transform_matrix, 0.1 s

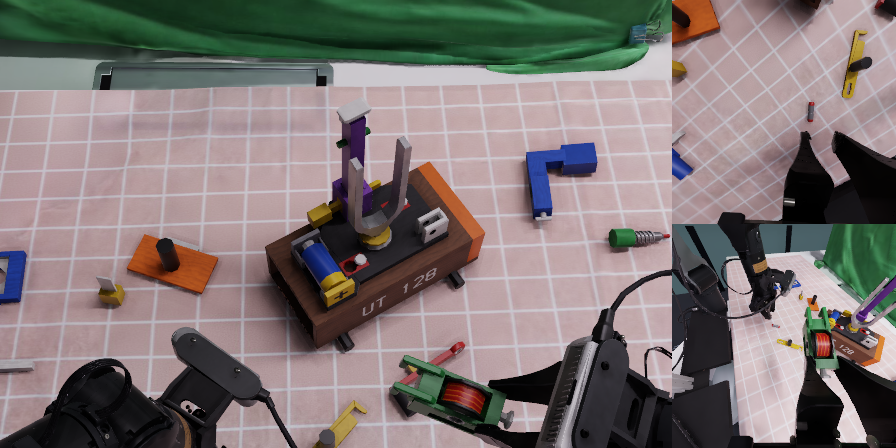R 206 -105 213, 30 75 -59, 94 -33 6, 32. L 198 140 72, 15 -12 -98, -58 -81 1, 30. Camera -1 14 861, 49 1 -87, 3 -100 0
right matrix: 0.153 0.940 0.304 0.206 0.575 -0.335 0.747 -0.105 0.804 0.060 -0.592 0.213; gripper: 0.032
left matrix: 0.798 -0.583 0.149 0.198 -0.570 -0.812 -0.123 0.140 0.193 0.013 -0.981 0.072; gripper: 0.030

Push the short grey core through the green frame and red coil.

right matrix: 0.153 0.940 0.304 0.206 0.574 -0.335 0.747 -0.105 0.804 0.061 -0.591 0.213; gripper: 0.000
left matrix: 0.806 -0.577 0.134 0.194 -0.568 -0.817 -0.098 0.140 0.166 0.003 -0.986 0.062; gripper: 0.029
